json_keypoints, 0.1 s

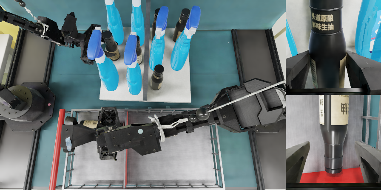R -97 134 113, 18 31 -94, 98 -1 18, 57. L 209 127 128, -20 -98 -2, -98 20 -5, 40. Camera -140 5 688, 28 1 -96, 0 -100 0
{"right": {"points": [-118.0, 97.5, 225.0, -134.6, 134.6, 105.7, -58.9, 134.1, 119.9]}, "left": {"points": [233.1, 244.6, 130.0, 179.6, 133.1, 126.2, 238.2, 121.0, 129.3]}}

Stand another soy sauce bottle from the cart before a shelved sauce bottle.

{"right": {"points": [-114.5, 103.4, 234.8, -132.2, 144.7, 117.0, -55.8, 143.3, 130.6]}, "left": {"points": [227.8, 243.5, 121.5, 193.0, 128.2, 119.6, 212.5, 124.0, 120.1]}}
